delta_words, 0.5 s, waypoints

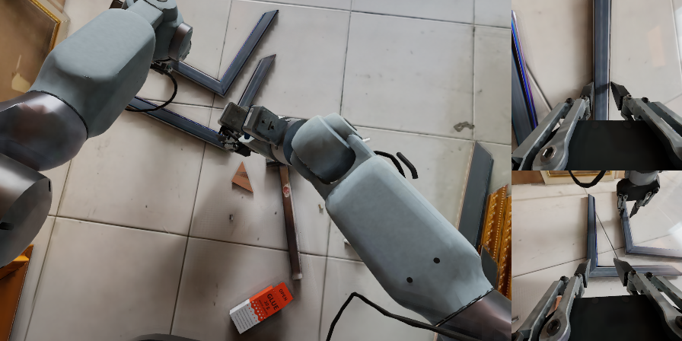R -85 666 241, -59 71 38, 42 -14 90, 45. L -219 720 427, -16 93 33, 47 -22 85, 32. Camera 737, -2 98 21, 100 2 0

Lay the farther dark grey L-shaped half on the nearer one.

R right 0 tipaway 0 close 1 L up 30 near 30 tipnear 1 close 16
